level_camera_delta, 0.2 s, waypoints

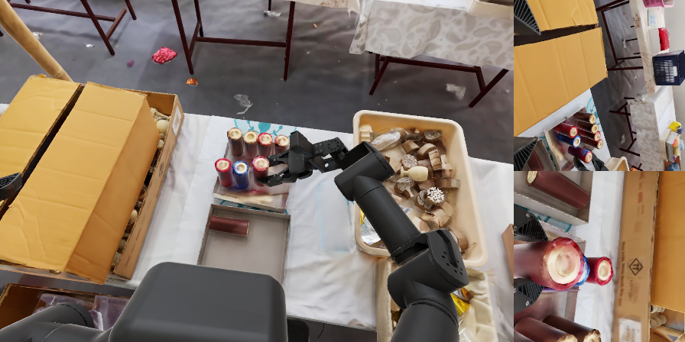R 14 816 405, -82 57 3, 3 -1 100, 42. L -443 478 262, 46 58 67, 83 -1 -56, 108. Camera 923, 0 89 45, 100 0 0

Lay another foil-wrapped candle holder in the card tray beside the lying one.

R486456474515491490484
